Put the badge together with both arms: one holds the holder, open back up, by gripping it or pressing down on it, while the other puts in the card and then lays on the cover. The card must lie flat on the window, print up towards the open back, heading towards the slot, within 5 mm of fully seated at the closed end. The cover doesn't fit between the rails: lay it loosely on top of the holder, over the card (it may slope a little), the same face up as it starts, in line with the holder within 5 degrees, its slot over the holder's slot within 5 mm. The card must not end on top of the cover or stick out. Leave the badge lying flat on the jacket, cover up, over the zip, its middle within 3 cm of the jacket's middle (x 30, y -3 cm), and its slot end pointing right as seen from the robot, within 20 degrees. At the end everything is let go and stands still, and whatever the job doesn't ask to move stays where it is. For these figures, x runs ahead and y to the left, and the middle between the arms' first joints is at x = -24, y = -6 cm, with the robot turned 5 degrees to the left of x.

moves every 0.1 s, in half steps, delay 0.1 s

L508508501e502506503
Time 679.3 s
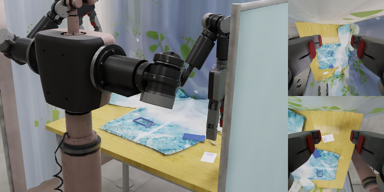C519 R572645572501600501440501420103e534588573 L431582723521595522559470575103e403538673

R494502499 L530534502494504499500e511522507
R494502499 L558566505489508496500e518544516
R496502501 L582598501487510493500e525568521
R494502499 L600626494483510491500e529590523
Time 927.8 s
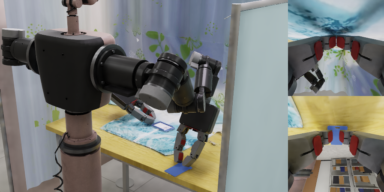C519 R538681574465587466568499427026e548609559 L513680681577549459547500588003e399601682

hold
R497500500
R496500498500498503500
R493500498
R492498499498498501500
R489500499498496501500
R486500498498494501500
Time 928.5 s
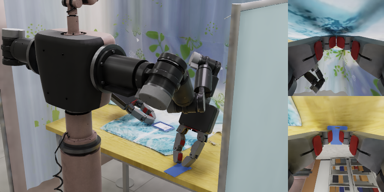C519 R537681573464587465569499428026e548609559 L513680681577549459547500588003e399601682

R480500498497494502500
R480500498497494502500
R489500499
R489500499498496501500
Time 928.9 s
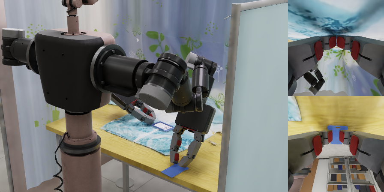C519 R534681573465585462572498430026e546609560 L513680681577549459547500588003e399601682

R485500497497494502500
R486500498498494504500
R487498500
R489500499498496501500
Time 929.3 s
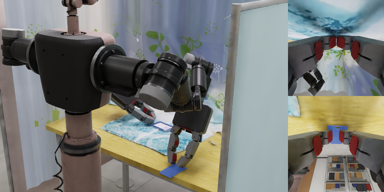C519 R531680572465584459575498433026e545608561 L513680681577549459547500588003e399601682

R489500499
R489500499498496501500e506498498
R489500499e509498498
R494500499
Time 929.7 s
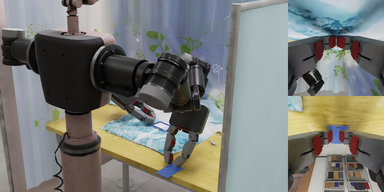C519 R528680572465583457576499435026e544608562 L513680681577549459547500588003e399601682

R494500499498498501500
R494500499
R494500499500498500500
R494500499
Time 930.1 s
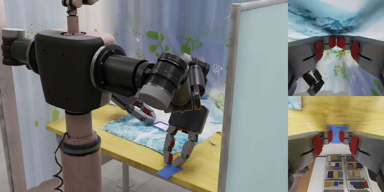C519 R527680572465583456576498436026e544608562 L513680681577549459547500588003e399601682

R496500498498498501500
R496500498
R494500499
R494500499500498500500
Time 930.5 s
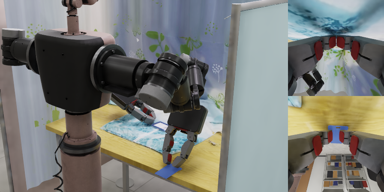C519 R526680571465582455577498436026e544608562 L513680681577549459547500588003e399601682

R494500499e507496499
R494500499498498501500e510494500
R497500500
R496500501500498500500
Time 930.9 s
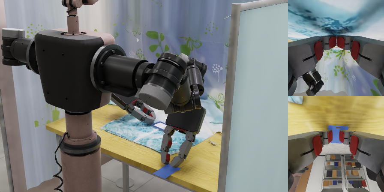C519 R525680571465582454578498438026e544608562 L513680681577549459547500588003e399601682

R494500499
R496500498498498501500
hold
hold
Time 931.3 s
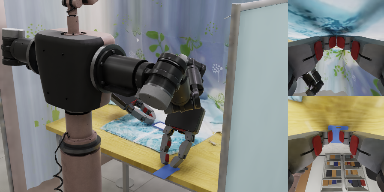C519 R524680571466582453579498438026e544608563 L513680681577549459547500588003e399601682

hold
hold
L498498501
R501498502 L500496500
L501494502
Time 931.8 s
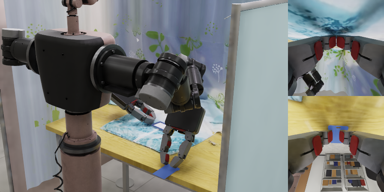C519 R524680571466582453579498438026e544607563 L513680681577549459547500588003e399601683

R500498500 L500492500
R500496500 L500492500
L498492501
L500496500
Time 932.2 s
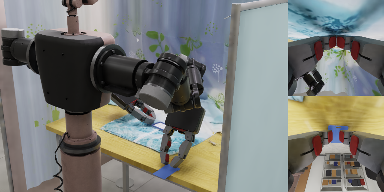C519 R524680571466581453579498439026e544607563 L513679680576550458548500588003e400598684

R501488504 L501490502
R501478507 L500482500
R499484506 L500486503
R498496501 L501494502
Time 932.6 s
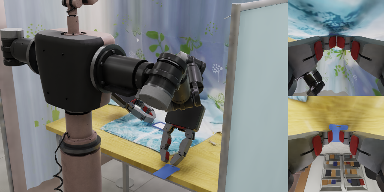C519 R524678572466582453579498439026e544606564 L513677680576550458548500588003e400594685

Re509500495
Re509500495
hold
hold
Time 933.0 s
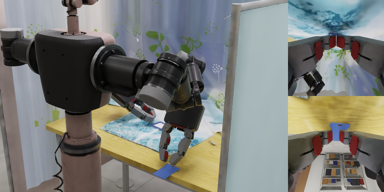C519 R524677572465581453579498439026e545606563 L513677680576550458548500588003e400593686

R495498491501502502540 L503500498
R491498482500502503540 L506500498
R489500480497502502528 L506500498
R490498485497502502515 L506500498
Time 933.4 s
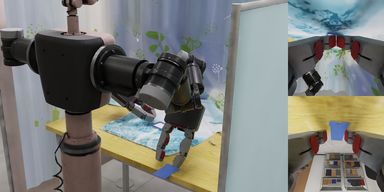C519 R523677570465581453579499439070e544608562 L514676681576550459547500588003e400594685

R492498486498502501505 L506500498
R492498486498502501500 L506500498
R492500486e513510484 L505502496
R493500488498502501500e516508485 L503502498
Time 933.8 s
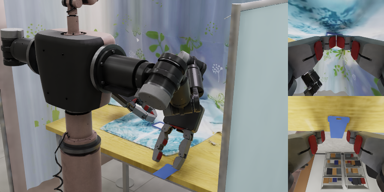C519 R521676567463580453578499437080e544610561 L515677681576550459547500588003e400595684

R496500488 L503500498
R495498491500502503500
R497500492 L502500499
R497500492
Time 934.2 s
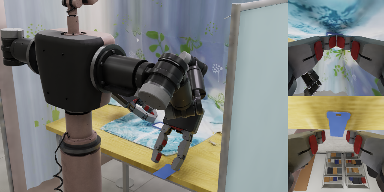C519 R520676565461579453577500436080e546612558 L515677681576550459547500588003e401595684

R495498494
R496498495500502500500e520500489
R498500494e523498487
R501500492
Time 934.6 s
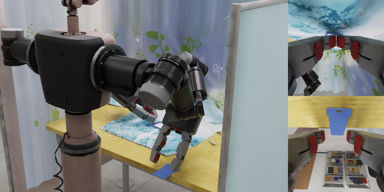C519 R519676563460579453576500435080e547613557 L515677681576550459547500588003e401596684

R498500494
R496500495498500501500
R498500494e517496492
R498498494e518494491
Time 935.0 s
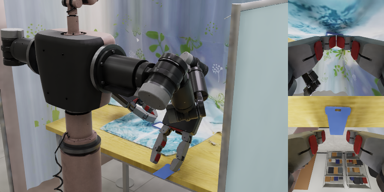C519 R518676562460579453576500435079e548613556 L515677681576550459547500588003e401596684

R499500493
R498500494498502501500
R498500494
R499500496
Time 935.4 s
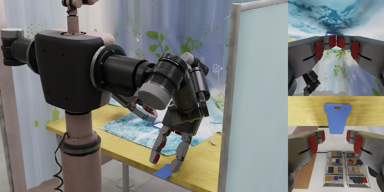C519 R518676562460578453576500435080e550613554 L515677681576550459547500588003e401596684

R496500495
R496498495e518494491
R498498497e521492491
R503500495
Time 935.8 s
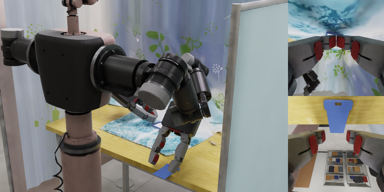C519 R517676561458578453576500434080e551613553 L515677681576550459547500588003e401596684

hold
hold
hold
hold
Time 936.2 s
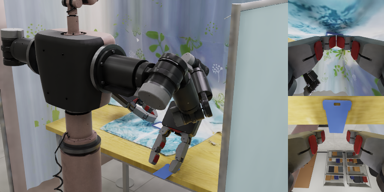C519 R517676560459578453576500434080e552613553 L515677681576550459547500588003e401596684

hold
hold
hold
hold
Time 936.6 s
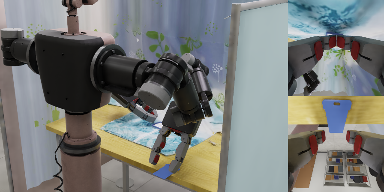C519 R517676560459578453576500435080e552613553 L515677681576550459547500588003e401596684

hold
hold
hold
hold
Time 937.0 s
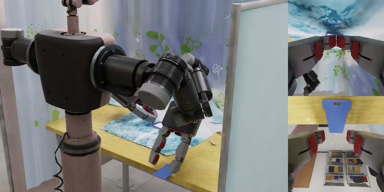C519 R517676560459578453576500435080e552613553 L515677681576550459547500588003e401596684

hold
hold
hold
hold
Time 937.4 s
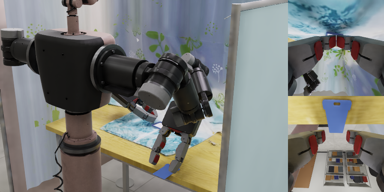C519 R517676560459578453576500435081e552613553 L515677681576550459547500588003e401596684

hold
hold
hold
hold
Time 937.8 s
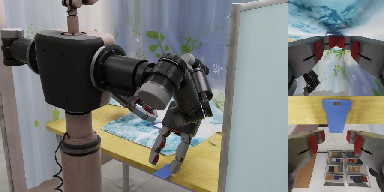C519 R517676560459578453576500435080e552613553 L515677681576550459547500588003e401596684

hold
hold
hold
hold
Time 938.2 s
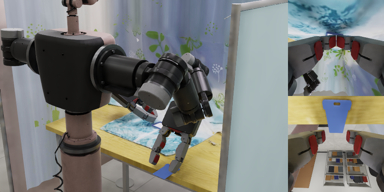C519 R517676560459578453576500435081e552613553 L515677681576550459547500588003e401596684

hold
hold
hold
hold
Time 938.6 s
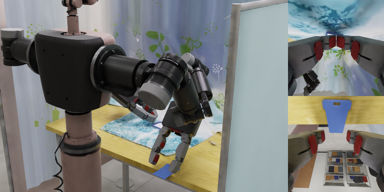C519 R517676560459578453576500435080e552613553 L515677681576550459547500588003e401596684

hold
hold
hold
hold
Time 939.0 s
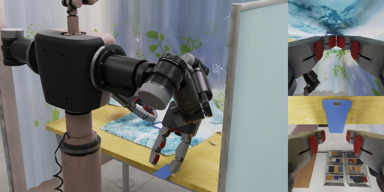C519 R517676560459578453576500435080e552613553 L515677681576550459547500588003e401596684

hold
hold
hold
hold
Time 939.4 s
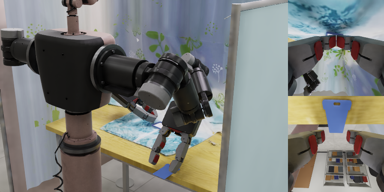C519 R517676560459578453576500435080e552613553 L515677681576550459547500588003e401596684

hold
hold
hold
hold
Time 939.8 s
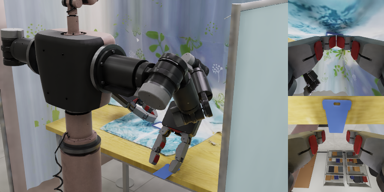C519 R517676560459578453576500435080e552613553 L515677681576550459547500588003e401596684

hold
hold
hold
hold
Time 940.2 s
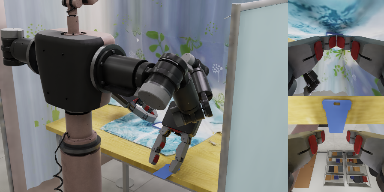C519 R517676560459578453576500435080e552613553 L515677681576550459547500588003e401596684

hold
hold
hold
hold
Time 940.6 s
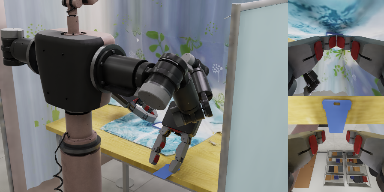C519 R517676560459578453576500435080e552613553 L515677681576550459547500588003e401596684

hold
hold
hold
hold
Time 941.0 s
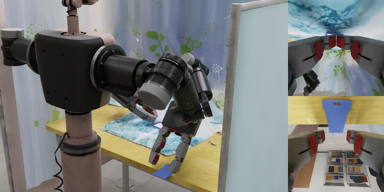C519 R517676560459578453576500435080e552613553 L515677681576550459547500588003e401596684

hold
hold
hold
hold
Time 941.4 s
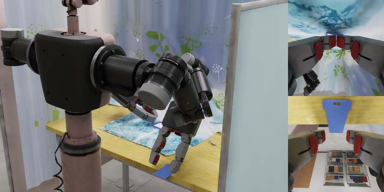C519 R517676560459578453576500435080e552613553 L515677681576550459547500588003e401596684

hold
R499504498
R498508497
R498508497500502500500
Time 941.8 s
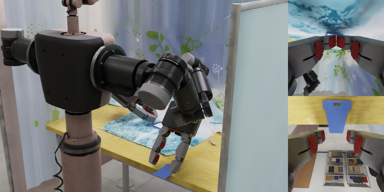C519 R517676560459578453576500435080e552613553 L515677681576550459547500588003e401596684

R498508497
R498508497
R498506497
R498506497e509498493
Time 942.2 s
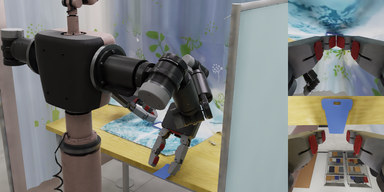C519 R517678560458578453575500434080e552614552 L515677681576550459547500588003e401596684

R498506497e509498493
R500504497
R499504498
R499504498
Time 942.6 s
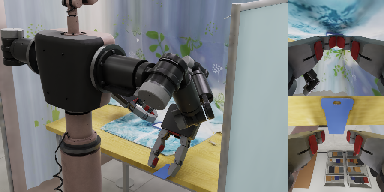C519 R516679559458578453575500434080e553614551 L515677681576550459547500588003e401596684

R499504498
R499504498500502500500
R498504497
R498504497
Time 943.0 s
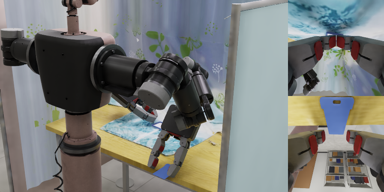C519 R516680559458578453575500433080e553615550 L515677681576550459547500588003e401596684

R499504498
R499504498
R499504498
R499504498
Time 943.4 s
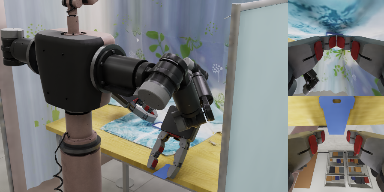C519 R515680558458578453574500433081e553616550 L515677681576550459547500588003e401596684

hold
hold
hold
hold
